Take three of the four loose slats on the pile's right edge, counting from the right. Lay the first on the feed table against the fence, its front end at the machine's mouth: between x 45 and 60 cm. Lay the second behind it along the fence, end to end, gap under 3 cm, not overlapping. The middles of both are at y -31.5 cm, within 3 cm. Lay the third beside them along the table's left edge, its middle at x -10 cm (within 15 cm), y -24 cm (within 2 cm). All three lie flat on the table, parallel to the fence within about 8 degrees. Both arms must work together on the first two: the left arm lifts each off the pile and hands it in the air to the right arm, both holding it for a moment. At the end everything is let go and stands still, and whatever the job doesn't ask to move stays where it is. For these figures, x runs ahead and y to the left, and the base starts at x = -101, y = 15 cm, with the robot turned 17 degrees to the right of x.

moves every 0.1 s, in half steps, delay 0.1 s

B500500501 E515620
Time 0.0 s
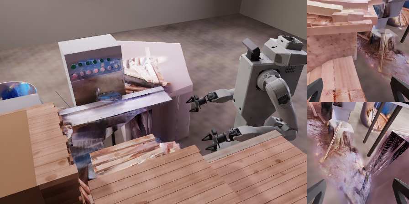C534 R577837739408538489477470593090e733822771 L593834616407535490488498599089e750824643 E500536

E514620
E509579
E502519
hold
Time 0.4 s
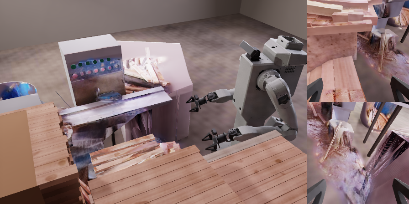C534 R577837739408538489477470593090e733821771 L593834616407535490488498599089e750824643 E503558

hold
R500486500e500486500 L500486500e500486500
R500472500e500472500 L500472500e500472500
R500460502e500460500 L500460500e500460500
R500454500e500454500 L500454500e500454500
R500454500e500454500 L500454500e500454500
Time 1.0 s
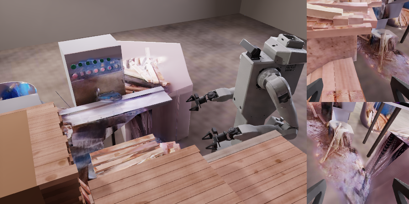C534 R577834739408538489477470593090e733818771 L593830616407535490488498599089e750821643 E503558

R500454500e500454500 L500452500e500454500
R500454500e500454500 L500454500e500454500
R500452500e500454500 L500454500e500454500
R500452500e500454500 L500454500e500454500
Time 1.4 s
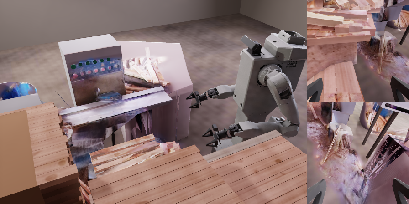C534 R577827739408538489477470593090e733811771 L593823616407535490488498599089e750814643 E503558

R500454500e500454500 L500454500e500454500
R500454500e500454500 L500452500e500452500
R500454500e500454500 L500452500e500452500
R500454500e500454500 L500452500e500452500
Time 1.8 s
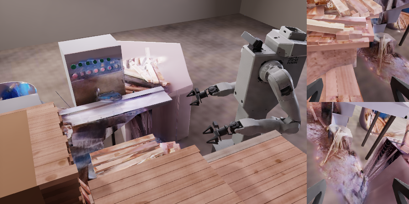C534 R577820739408538489477470593090e733804771 L593816616407535490488498599089e750807643 E503558

R500454500e500454500 L500454500e500454500
R500454500e500454500 L500454500e500454500
R500454500e500454500 L500454500e500454500
R500454500e500454500 L500454500e500454500
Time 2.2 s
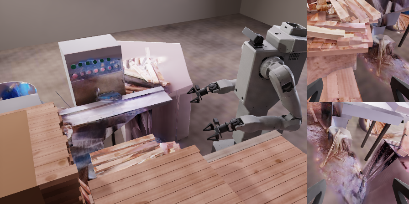C534 R577813739408538489477470593090e733797771 L593809616407535490488498599089e750800643 E503558

R500452500e500454500 L500452500e500454500
R500452500e500454500 L500454500e500452500
R500454500e500454500 L500452500e500452500
R500454500e500454500 L500454500e500452500
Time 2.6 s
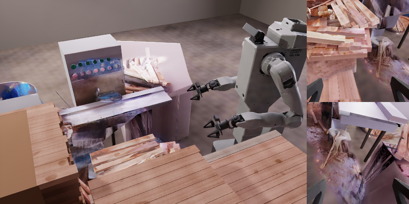C534 R577806739408538489477470593090e733790771 L593802616407535490488498599089e750793643 E503558

R500454500e500454500 L500454500e500454500
R500454500e500454500 L500454500e500454500
R500454500e500454500 L500454500e500454500
R500454500e500454500 L500454500e500454500
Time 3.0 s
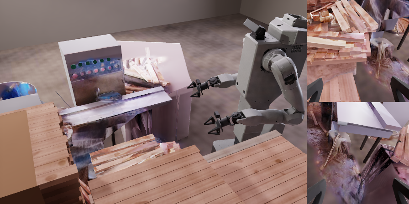C534 R577799739408538489477470593090e733784771 L593796616407535490488498599089e750787643 E503558

R500454500e500454502 L500454500e500454500
R500454500e500454500 L500454500e500454500
R500454500e500452500 L500452500e500452500
R500454500e500452500 L500452500e500452500
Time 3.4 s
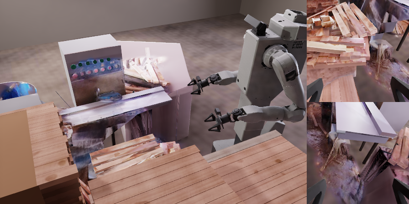C534 R577792739408538489477470593090e733776771 L593788616407535490488498599089e750779643 E503558

R500452500e500454500 L500454500e500454500
R500452502e500454500 L500454500e500454500
R500454500e500454500 L500454500e500454500
R500454500e500454500 L500454500e500454500
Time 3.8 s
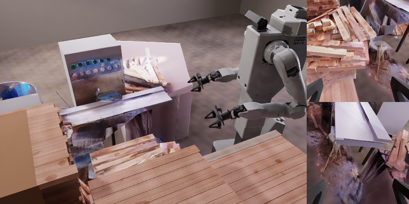C534 R577785739408538489477470593090e733769771 L593781616407535490488498599089e750772643 E503558

R500454500e500454500 L500454500e500454500
R500454500e500454500 L500454500e500454500
R500458500e500458500 L500456500e500456500
R500472500e500470500 L500472500e500470500
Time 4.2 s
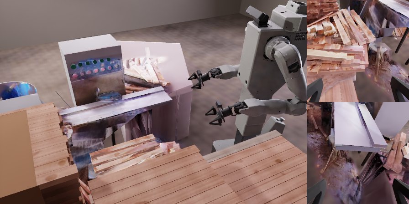C534 R577778739408538489477470593090e733762771 L593775616407535490488498599089e750765643 E503558

R500484500e500484500 L500484500e500484500
R500494500e500494500 L500494500e500494500
Re500496500 Le500496500
Re500496500 Le500496500
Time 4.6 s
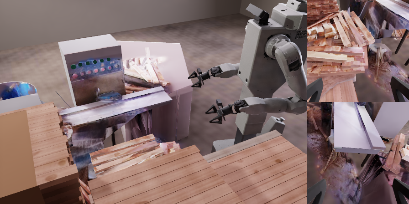C534 R577775739408538489477470593090e732760771 L593772616407535490488498599089e750762643 E503558

hold
hold
hold
hold
R500496500 L500496500
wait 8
B505498501
B509496502
B514494503
B517493503
B519492503
B519492504
B519492503
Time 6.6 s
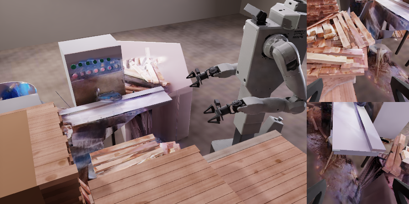C534 R573775739408538489477470593090e728759772 L589772617407535489488498599089e746762644 E503558

B519492503
B519492503
B519491504
B519491504
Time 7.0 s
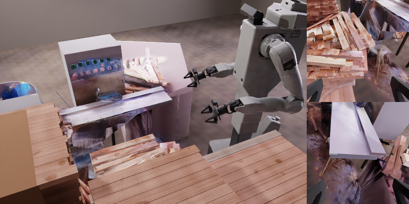C534 R568775740408538488476470592090e723759774 L585772617407535488487498599089e742762645 E503558

B519491503
L500496500 B519492503
B519492503
B519492503
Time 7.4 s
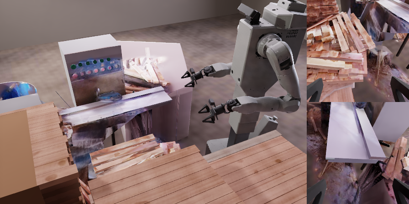C534 R563775740408538488475470592090e718759775 L581772618407535488486498599089e737762647 E503558

B519492503
B519492504
B519492504
B519492503
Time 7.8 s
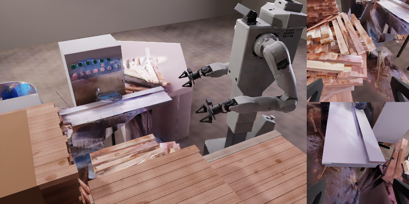C534 R558775740408538487475470592090e712759776 L576772618407535487485498599089e733762648 E503558

B519492503
B519492503
B519491503
B519491503
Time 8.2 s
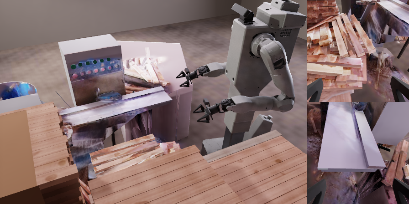C534 R553775740408538487474470592090e707759778 L572772618407535487485498599089e728762650 E503558

B519491504
B519492504
B519492503
B519492503
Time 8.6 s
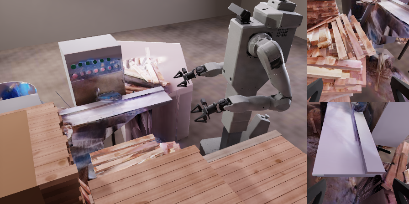C534 R547775741409538486473470592090e701759779 L568772619407535486484498599089e724762651 E503558

B519492503
B519492503
B519492503
B519492504
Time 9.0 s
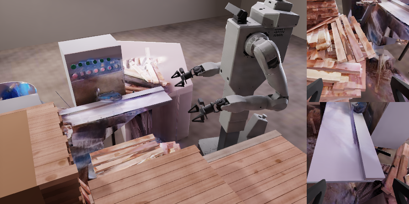C534 R542775741409538485473470592090e696759780 L563772619407535485484498599089e719762652 E503558

B519491504
B519491503
B519491503
B519492503
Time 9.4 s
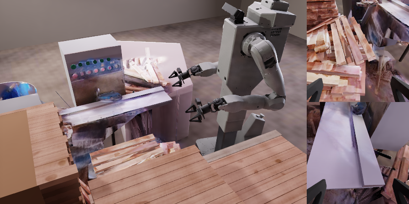C534 R537775741409538485472470591090e690759781 L559772619407535485483498598089e715762654 E503558

B519492503
B519492503
B519492504
B519492503
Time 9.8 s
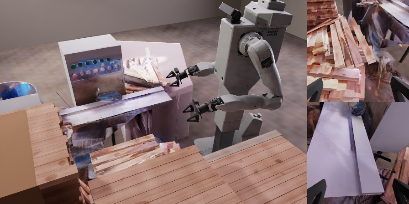C534 R532775741409538484472470591090e685759783 L555772620408535484482498598089e710762655 E503558

B519492503
B519492503
B519491504
B519491504
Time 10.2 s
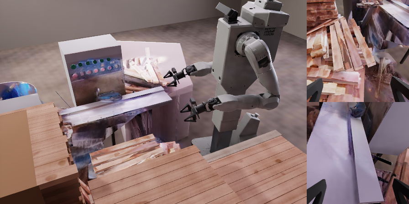C534 R527775741409538483471470591090e680759784 L550772620408535483482498598089e705762656 E503558

B519491503
B519492503
B519492503
B519492503
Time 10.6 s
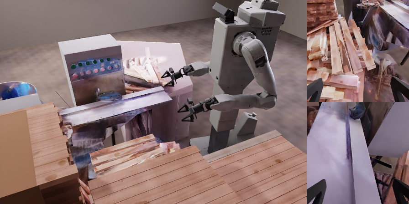C534 R522775741409538483470470591090e674759785 L546772620408535483481498598089e701762658 E503558

B519492503
B519492503
B519492504
B519491504
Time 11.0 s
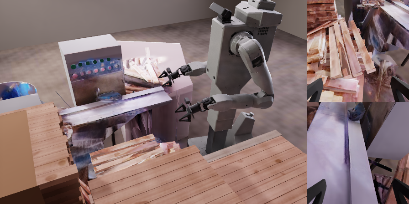C534 R516775741409538482470470591090e669759786 L541772620408535482480498598089e696762659 E503558

B519491504
B519491503
B519492503
B519492503
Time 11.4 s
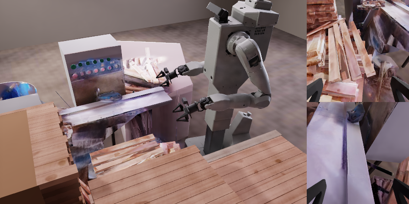C534 R511775741409538482469470590090e663759787 L537772620408535481479498598089e692762660 E503558

B519492503
B519492503
B519491503
B519491503
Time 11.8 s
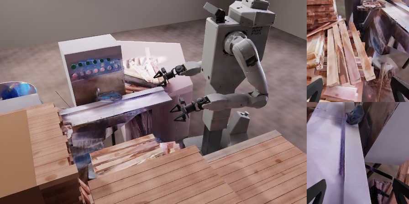C534 R506775741409538481469470590090e658759788 L533772620408535481479498598089e687762661 E503558

B519491504
B519492504
B519492503
B519492503
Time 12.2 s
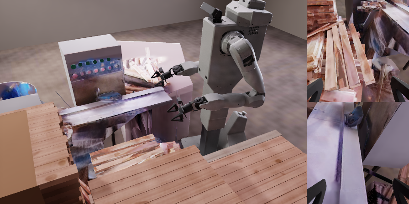C534 R501775741410538480468470590090e653759789 L529772620408535480478498598089e683762662 E503558

B519492503
B519491504
B518491504
B518491503
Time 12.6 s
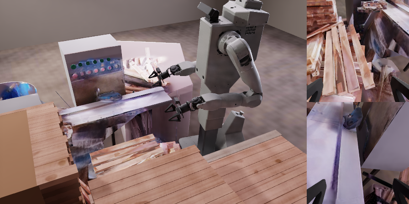C534 R496775741410538480467470590090e647759789 L524772620408535480477498597089e678762663 E503558

B518492503
B519492503
B519492503
B519492504
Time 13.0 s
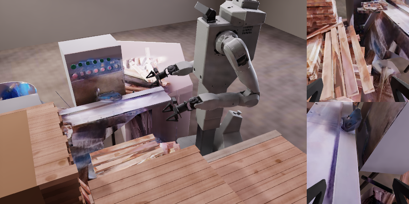C534 R491775741410538479467470589090e641759790 L520772621409535479477498597089e673762664 E503558

B519491503
B519491503
B519491503
B519492504
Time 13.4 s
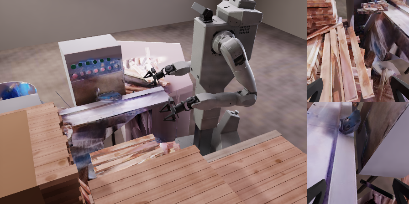C534 R486775741410538479466470589090e636759791 L516772621409535478476498597089e668762666 E503558

B519492504
B519492503
B519492503
B519492503
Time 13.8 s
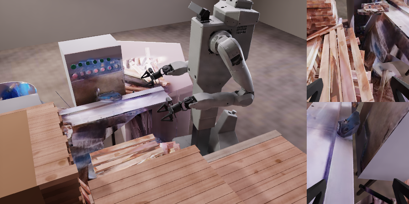C534 R480775740410538478465470589090e630759792 L511772620409535478475498597089e664762666 E503558

B519491503
B519491503
B519491503
B519492504
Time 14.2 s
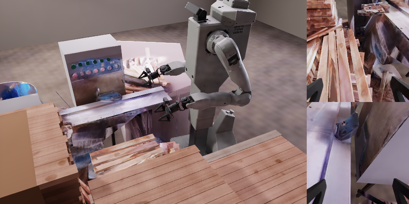C534 R475775740410538477465470589090e625759793 L507772620409535477475498597089e659762667 E503558

B519492504
B519492503
B519492503
B519491503
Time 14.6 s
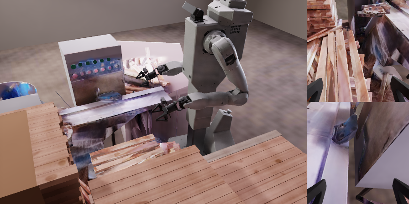C534 R470775739410538477464470588090e619759793 L503772620409535476474498597089e654762668 E503558

B518491503
B518491503
B518491503
B519492504
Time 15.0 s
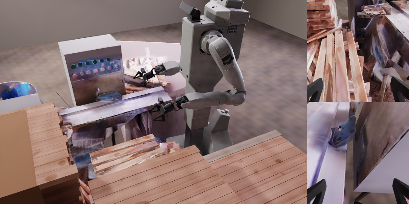C534 R465775739411538476464470588090e614759794 L498772620409535476474498596089e650762669 E503558

B514494503
B510496501
B506497500
hold
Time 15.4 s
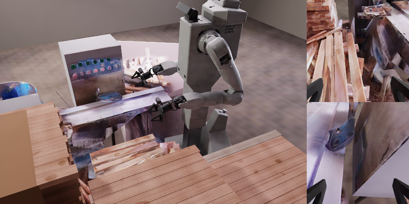C534 R461775739411538476463470588090e610759794 L495772620409535475473498596089e646762670 E503558

hold
hold
hold
R497496490498500499479 L489502494503500497464
R494494481496500499479 L480508491505500491464
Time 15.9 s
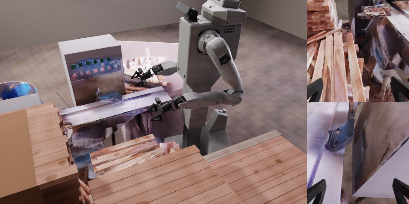C534 R461775739411538476463470588085e609760794 L494772620410535476473498596083e645763670 E503558

R487490459494498498489 L457518478512498485477
R478486441492498497500 L439522468515498482500
R470482417489498496500 L415530457519498475500e378538450
R463478402485500495500 L400536454524498468500e354536440
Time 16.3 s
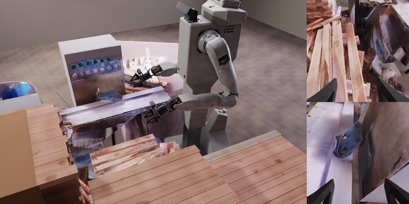C534 R458774730412539473461474589067e605763789 L487778616415548479472493596052e634767666 E503558

R458474390483500494500 L388544443526498463500e328528435
R456470385481498493500 L377552433530498458500e354504295
R455470387483498494500 L365558427534496453500e350472216
R457472389483500494500 L355570417537500443500e333440174
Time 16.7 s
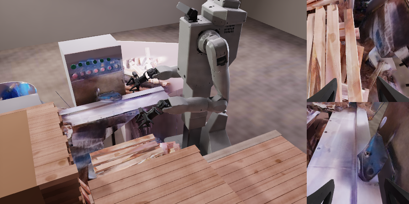C534 R452771709414540467459486590067e595769774 L473785611423563485468483593052e615771656 E503558

R463476402485500495500 L358580403539498433500e310410167
R468480412486498493500 L360586391542498424500e287380174
R475484434489498494500 L357598383537496426500e275370212
R479486446492500497500e461500473 L353614369531494430500e265362253
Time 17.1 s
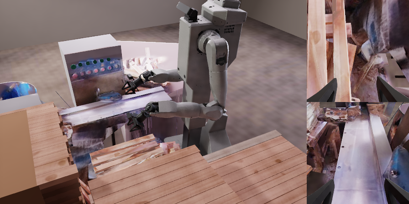C534 R445768690417540462457496590067e586771758 L459792612431573497469474591052e602769632 E503558

R485488465e468500495 L359626365524492438500e274362288
R491494478498498499500 L364632363519490447500e281362321
R493494491 L381622362512486453500e302368345
R494496492 L394610361507484462500e322376367
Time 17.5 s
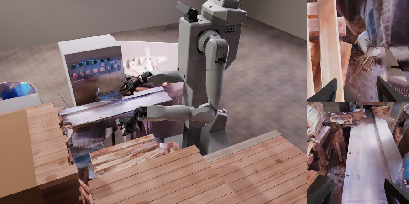C534 R443766684417540461457499590067e580772755 L447803612443582507469471590052e586762617 E503558

R496498492e487498506 L417584364502484469500e355390389
R497498497e488498509 L435560371500484475500e383406410
R499496497 L455536382498484482500e412424431
L467514401498486489500e441444450
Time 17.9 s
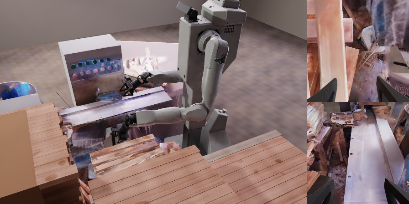C534 R443766682417540461457500590067e579772755 L438814605453588509464472589052e572754607 E503558

L480496431497492497500e468464472
L490486469
L496492499
L502502505
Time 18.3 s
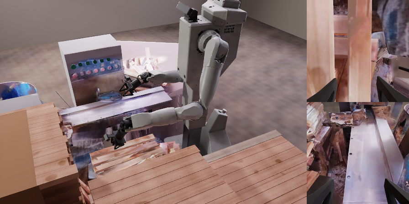C534 R443766682417540461457500590067e579772756 L435815593455589505458474587052e566748601 E503558

L502502505
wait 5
L499496502
L499496502
hold
L501502504
L502508507
L501510509
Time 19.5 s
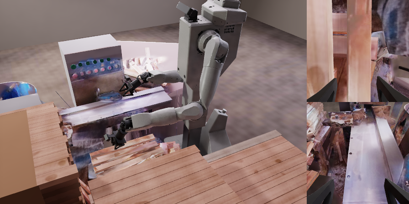C534 R443766683417540461457500590067e579772756 L435816594455589505459474587052e566748601 E503558

L501510509e496482482
L502510507e494478475
L502506494497502497500
L494488475
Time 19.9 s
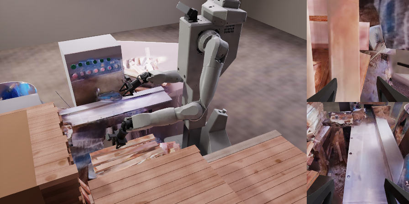C534 R443766683417540461457500590067e579772756 L436821601456589507460473588052e566748600 E503558

L496488482
L498490489e498488487
L499492491e500488487
L498488487
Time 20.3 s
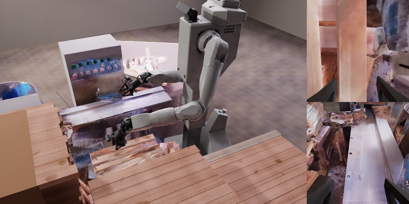C534 R443766683417540461457500590067e579772756 L436821598456590506460474588052e565746599 E503558

L496486486
L496488486
L496488488
L496488488
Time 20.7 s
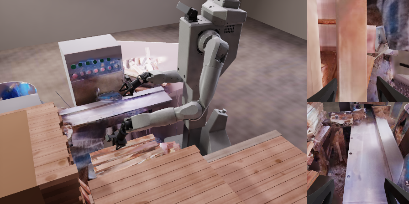C534 R443766683417540461457500590067e579772756 L436821599457590506460475588052e565746599 E503558

L496488488
L496488488
L497490490
L498492493
L501496498
hold
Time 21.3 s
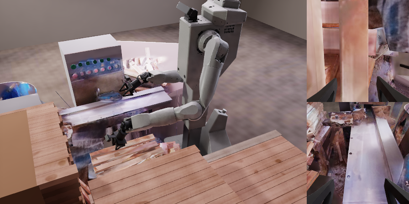C534 R443766683417540461457500590067e579772756 L436820597456590506460475588052e565746598 E503558

hold
L501502498
L501508498503498499500
L499514502
L497520508e489488494
L495518513e487486493
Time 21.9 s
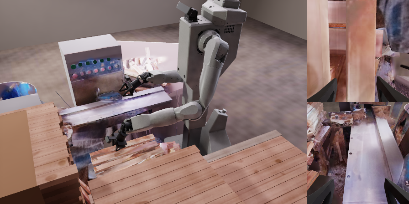C534 R443766683417540461457500590067e579772756 L436822595456590505458475587052e565745598 E503558

L494510511
L493506502
L494508506
L494508511
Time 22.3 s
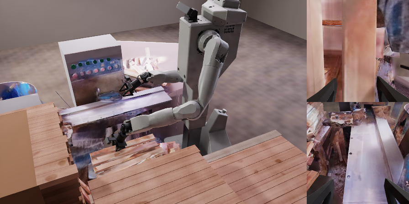C534 R443766682417540461457500590067e579772756 L436825596456590505458474587052e563744598 E503558

L493510521e487490500
L495508520e489488496
L495498509
L494492498
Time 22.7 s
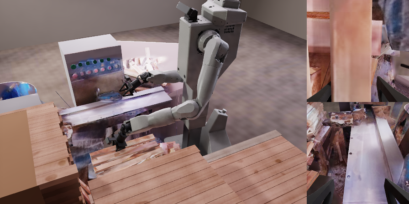C534 R443766682417540461457500590067e579772756 L436828600457590506459474588052e562744598 E503558

L497492497
L498496499
hold
hold
L499496502
L499496502
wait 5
R505500493 L500496500500500500460
